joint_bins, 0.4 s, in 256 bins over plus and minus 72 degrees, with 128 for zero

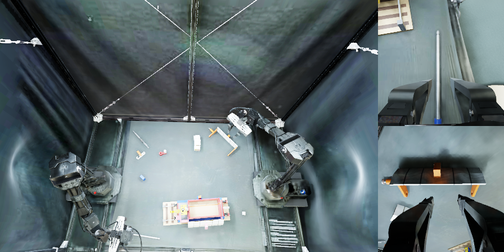R joints -64 9 19 15 64 68, 301 -257 97, -12 18 -98, -74 -67 -4, 33. L joints -70 -2 50 56 36 -108, -250 267 55, -9 -56 -82, -99 13 2, 28. Camera -229 15 1235, 45 -1 -89, 2 -100 2

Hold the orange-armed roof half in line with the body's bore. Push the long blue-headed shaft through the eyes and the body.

126 133 125 128 128 127 140 128 128 128 128 128 128 116
